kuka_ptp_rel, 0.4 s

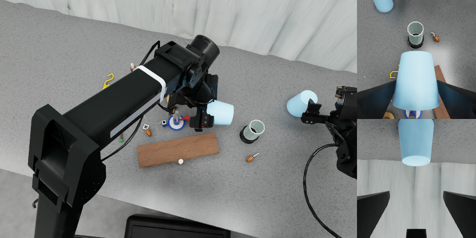R joints -23 108 48 30 -19 -11, 458 -385 150, 86 -1 -51, 2 100 0, 75. L joints -31 127 108 -54 24 -122, 389 -64 172, -1 -48 -88, -100 4 -1, 69. Camera 133 12 743, 36 2 -93, 11 -99 2

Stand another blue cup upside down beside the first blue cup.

R: GRIP(75.8)
L: PTP_REL {A1 -0.09, A2 0.03, A3 -0.96, A4 1.31, A5 -0.33, A6 -0.75}
L: GRIP(51.5)
